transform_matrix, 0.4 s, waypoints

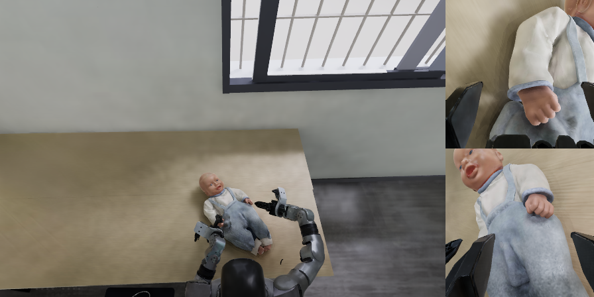R 374 -110 133, 45 67 -58, 17 -71 -69, 64. L 297 105 89, 71 14 -69, 66 -47 59, 81. Camera -82 45 1227, 57 2 -82, 1 -100 -1
right matrix: 0.875 0.167 0.453 0.374 -0.213 -0.709 0.673 -0.110 0.434 -0.685 -0.585 0.133; gripper: 0.064
left matrix: 0.241 0.660 0.711 0.297 0.874 -0.466 0.136 0.105 0.421 0.589 -0.689 0.089; gripper: 0.081

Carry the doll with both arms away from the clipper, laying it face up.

right matrix: 0.875 0.141 0.463 0.399 -0.238 -0.708 0.665 -0.072 0.422 -0.692 -0.586 0.074
left matrix: 0.240 0.662 0.710 0.314 0.876 -0.463 0.136 0.093 0.419 0.590 -0.691 0.055; gripper: 0.072
